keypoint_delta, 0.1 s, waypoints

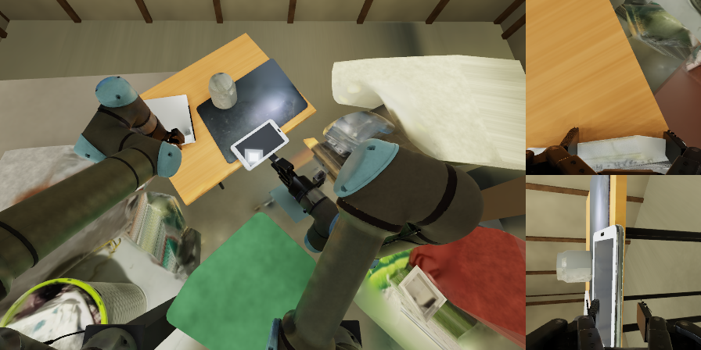R 48 747 288, -60 26 76, 16 97 -20, 42. L -327 753 338, 0 100 0, -99 0 -16, 87. Camera 759, 1 95 31, 100 -1 0

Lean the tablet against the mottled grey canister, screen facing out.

R500501499501503500500495503 L473500532494500521506500479
